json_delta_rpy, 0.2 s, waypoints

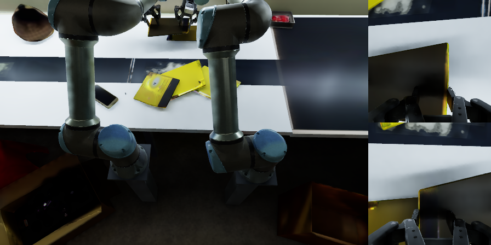R 749 58 98, 1 22 -98, 5 98 22, 49. L 754 228 99, 0 -22 -97, -1 97 -22, 49. Camera -338 1 970, 49 3 -87, 4 -100 -2

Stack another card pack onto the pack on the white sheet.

{"right": {"position": {"x": 5.7, "y": -11.2, "z": -6.8}, "rotation": {"roll": 0.4, "pitch": 0.2, "yaw": 0.1}, "grip": 0.55}, "left": {"position": {"x": 6.7, "y": -19.1, "z": -3.9}, "rotation": {"roll": 0.1, "pitch": 0.0, "yaw": -0.5}}}
